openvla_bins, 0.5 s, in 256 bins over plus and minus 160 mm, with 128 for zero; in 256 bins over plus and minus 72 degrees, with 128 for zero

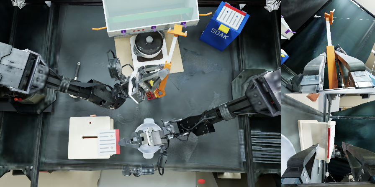R -61 172 728, -94 30 17, -22 -13 -97, 54. L 72 -71 590, 75 -46 -48, -13 60 -79, 17. Camera 870, 0 -20 -98

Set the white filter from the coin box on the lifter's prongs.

127 129 130 128 128 128 216 128 128 128 128 128 128 0
